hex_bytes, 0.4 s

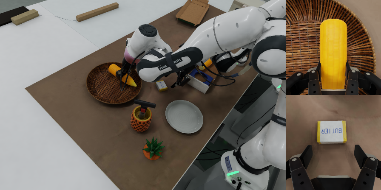R 237 733 669, -57 79 -22, -35 1 94, 79. L -8 728 676, -24 95 19, 63 0 78, 45. Camera 761, 11 79 61, 99 -13 0

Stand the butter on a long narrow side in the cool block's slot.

8067FD7F98077F5803166800800800800800800EE3
